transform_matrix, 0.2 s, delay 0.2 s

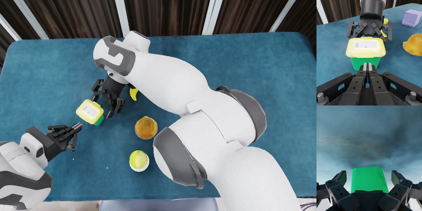R 480 246 24, -55 50 -66, -68 -73 2, 85. L 385 306 77, 73 -48 -49, -55 -84 1, 1. Camera 143 -4 857, 40 3 -92, 3 -100 -2
right matrix: 0.475 -0.683 -0.554 0.480 -0.464 -0.730 0.502 0.246 -0.748 0.019 -0.664 0.024; gripper: 0.085
left matrix: 0.415 -0.547 0.727 0.385 -0.263 -0.837 -0.479 0.306 0.871 0.008 -0.492 0.077; gripper: 0.001

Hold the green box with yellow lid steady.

right matrix: 0.463 -0.692 -0.553 0.474 -0.443 -0.722 0.531 0.264 -0.767 -0.001 -0.641 0.026
left matrix: 0.424 -0.536 0.730 0.390 -0.265 -0.844 -0.466 0.307 0.866 0.004 -0.500 0.066; gripper: 0.000
